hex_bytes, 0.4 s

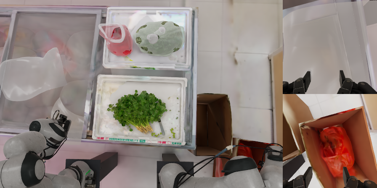R 647 1386 -229, -1 100 0, 92 1 -40, 62. L -626 1383 19, 0 100 5, -30 5 -95, 59. Camera 1403, -8 98 16, 100 8 0

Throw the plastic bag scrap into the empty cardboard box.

8008008008008008004C18018037F87F97FA7FEFFE
